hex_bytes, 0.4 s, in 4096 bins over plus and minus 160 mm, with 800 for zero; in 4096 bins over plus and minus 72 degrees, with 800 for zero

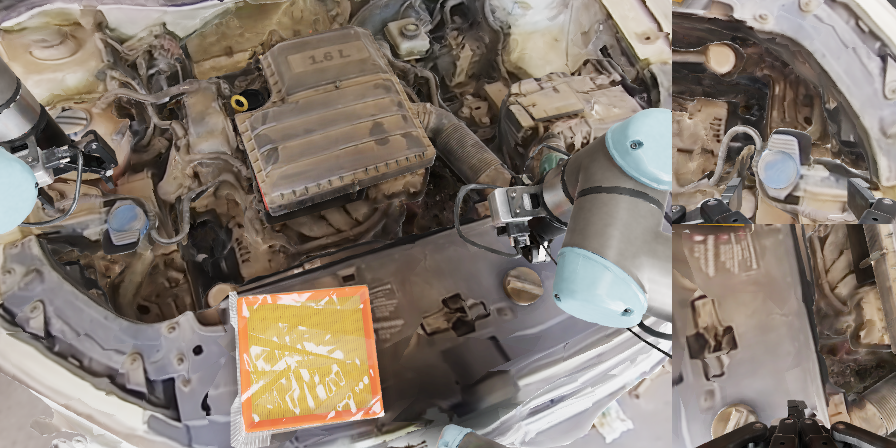R 263 620 363, -9 96 28, -11 -29 95, 0. L -386 597 413, 3 100 6, -91 5 -41, 86. Camera 761, 0 86 52, 100 0 0

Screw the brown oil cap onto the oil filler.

5DE55780080E7FA93D8B1800800800800800800048
